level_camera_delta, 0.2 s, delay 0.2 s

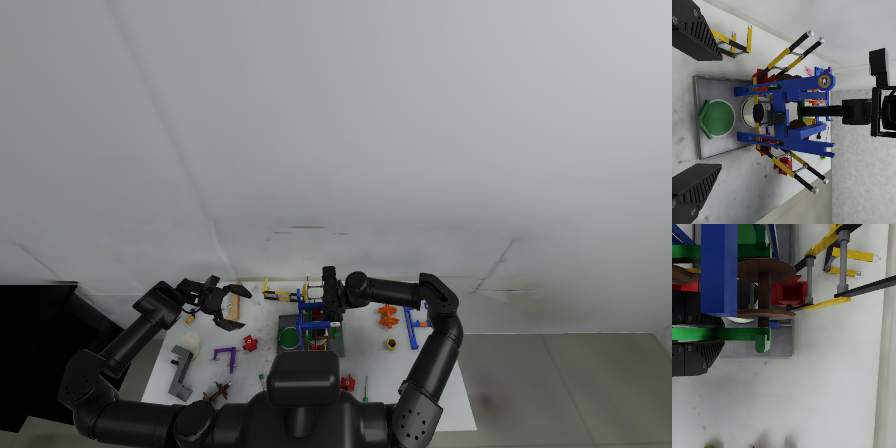R 13 1092 468, 0 100 0, 100 0 8, 14. L -292 1016 467, 82 57 -1, -2 0 -100, 107. Camera 1232, 2 74 67, 100 -2 0

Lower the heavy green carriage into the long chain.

R490499499500500500486 L500500500500500500499
